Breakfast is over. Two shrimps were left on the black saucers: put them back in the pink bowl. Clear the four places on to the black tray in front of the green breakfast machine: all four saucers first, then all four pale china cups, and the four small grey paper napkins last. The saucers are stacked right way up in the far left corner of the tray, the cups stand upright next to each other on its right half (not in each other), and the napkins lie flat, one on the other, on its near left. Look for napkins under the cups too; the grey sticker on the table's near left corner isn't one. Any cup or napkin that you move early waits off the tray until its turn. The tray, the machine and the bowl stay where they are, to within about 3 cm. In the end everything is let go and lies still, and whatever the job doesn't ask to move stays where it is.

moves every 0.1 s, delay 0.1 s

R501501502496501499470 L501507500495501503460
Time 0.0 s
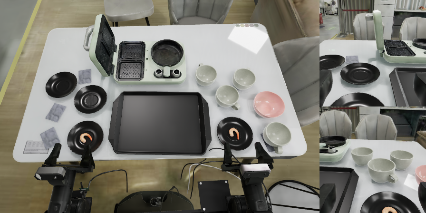C564 R566669296497511599600494504084 L423666295501504600600500499084

R502503503491501498470 L502513501490502505460
R504505506485502497484 L503520501482503509460
R506501508482503496500 L504523500478505513471
R508498512480503495500 L503523500475506517484
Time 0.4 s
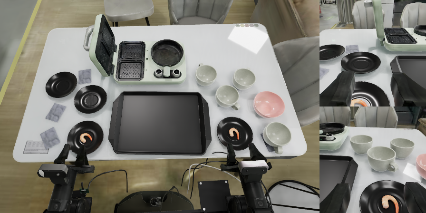C564 R566674297498524597600493504055 L423671295502517598600504497031

R508500515477503494500 L502524500473507520500
R509505517474502494500 L502524500473509522500
R510508518472502495500 L503525501473510522500
R511511520472501495500 L504526501474511525500
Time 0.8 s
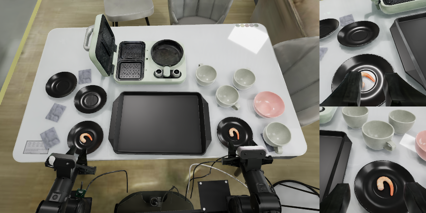C564 R568677300501548588600491503054 L424679295503543590597519488021

R511512520471500496500 L503526501475511527500
R510514521471499498500 L501525501478510530500
R510515521471499499500 L497522503481509532500
R511517521472498501500 L494521503485510534500
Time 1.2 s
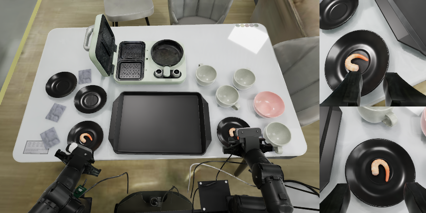C564 R571684306505577564599488507054 L428689295500570571584539462021

R511518521472498502500 L493520502486511536500
R511520521474497503500 L490518501489510535500
R510521519475496504500 L487515501492510534500
R509521515478496504500 L484512500494508531500
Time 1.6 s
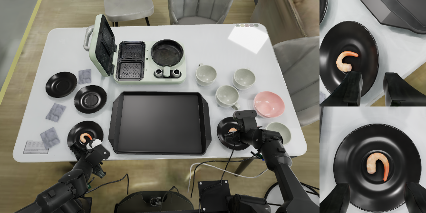C564 R574692313503592539599492511054 L431696296490579560564552443021

R506522510481496505500 L482510500495506529500
R503512503487498504500 L481502501499502522500
R501501498493498503500 L480495502502499516500
R499493496496499502500 L478490503504496512500
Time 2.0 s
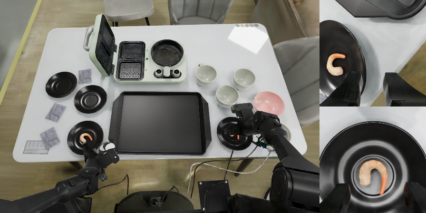C564 R577702319498598520599499515054 L433704294480582553543556429021

R498491495497499501500 L477489503504496511500
R498491495497499501500 L477489503504496511500
R498491494497499501500 L477489503504496511500
R498492494497499501500 L478490503504496511500
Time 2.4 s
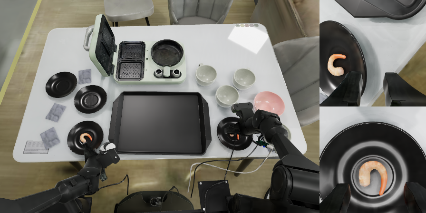C564 R577701319498598519599499515054 L432704295479582554542557429021

R499494495 L481492502503496509500
R500495497 L485494501502496507500
R500497498 L489496500501497504500
L493497500501498503500
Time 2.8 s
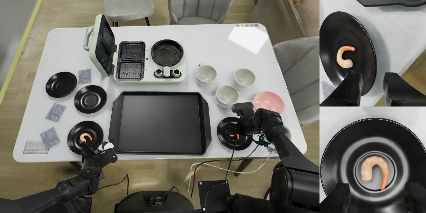C564 R577700318497599517599500516054 L429702295472579555539561431021

L496498500
L497500499
L499500499
hold
